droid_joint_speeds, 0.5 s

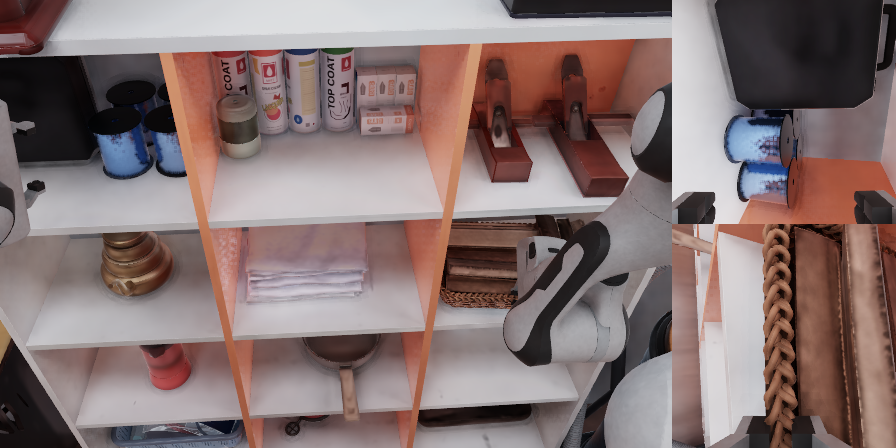R joints -24 69 8 -115 -24 211 -39, 553 -378 61, 50 15 -85, 86 -12 49, 9. L joints -25 5 44 -144 -127 124 106, 539 404 437, 89 -37 -26, 24 -10 97, 75. Camera -141 10 907, 74 -4 -67, -6 -100 -1

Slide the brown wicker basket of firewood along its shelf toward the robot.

[-0.03, -0.05, -0.01, -0.12, 0.00, 0.00, -0.01, 1.00, 0.00, 0.00, 0.00, 0.00, 0.00, 0.00, 0.00, 0.01]
